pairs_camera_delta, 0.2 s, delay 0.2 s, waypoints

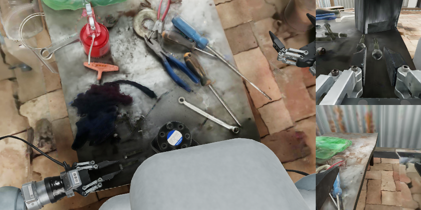R 306 -193 922, -43 -77 47, 90 -43 11, 101. L -107 165 1050, 93 -31 19, 35 91 -24, 24. Camera 1072, 0 -25 -97

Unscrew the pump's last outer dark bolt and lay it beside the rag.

L: position x=+0 y=-1 z=-2 rotation rx=+0.1 ry=-0.3 rz=+0.4 grip=+1
